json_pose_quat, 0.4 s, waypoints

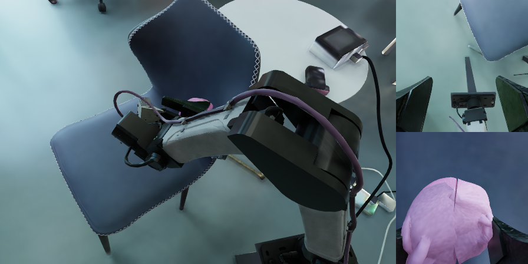R 357 -115 653, 80 -51 -32, 25 -20 95, 64. L 280 332 899, 45 -1 -89, 0 -100 1, 87. Camera 31 -6 1162, 47 -16 -87, -19 -98 8
{"right": {"position": [0.357, -0.115, 0.653], "rotation": [0.505, 0.719, 0.378, 0.292], "gripper": 0.064}, "left": {"position": [0.280, 0.332, 0.899], "rotation": [0.004, 0.973, 0.000, 0.233], "gripper": 0.087}}

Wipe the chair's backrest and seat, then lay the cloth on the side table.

{"right": {"position": [0.404, -0.037, 0.575], "rotation": [0.410, 0.694, 0.495, 0.323], "gripper": 0.058}, "left": {"rotation": [0.004, 0.973, -0.001, 0.233]}}
